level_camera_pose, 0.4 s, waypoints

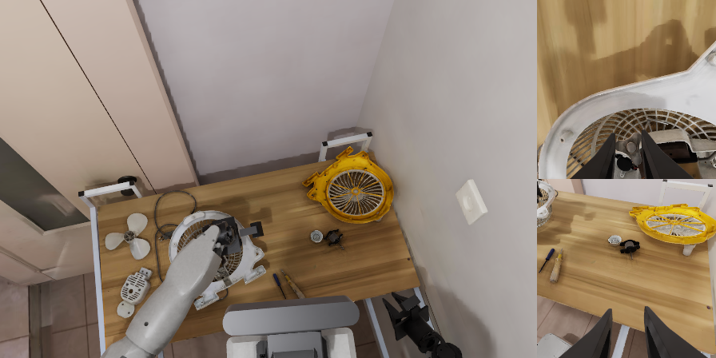R 309 1258 226, -44 46 77, 86 0 50, 27. L -129 1339 427, 8 96 28, 21 25 -94, 22. Camera 1429, -1 91 42, 100 1 0
R577814306456546577586500550027 L468835357508596528521525406022

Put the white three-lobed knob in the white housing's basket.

R578815306456546577587499550028 L464844356508596527521525406018
